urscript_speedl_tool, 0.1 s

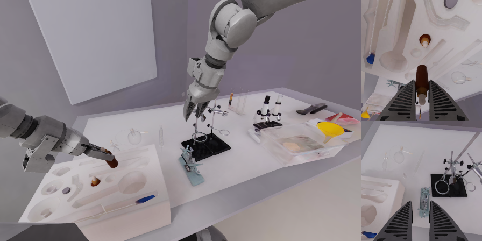R 44 274 515, -19 90 40, 89 -1 45, 44. L -274 381 408, 38 79 48, -78 0 62, 32. Base. Camera 636, 0 50 87, 100 0 0

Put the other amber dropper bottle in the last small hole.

speedl(in_tool([0.000, 0.000, 0.000, 0.00, 0.00, 0.00]), a=5) # right
rq_move(160) # right
speedl(in_tool([0.052, -0.021, -0.037, -0.04, -0.04, 0.02]), a=5) # left
rq_move(202) # left
set_base([0.000, 0.000, 0.00])
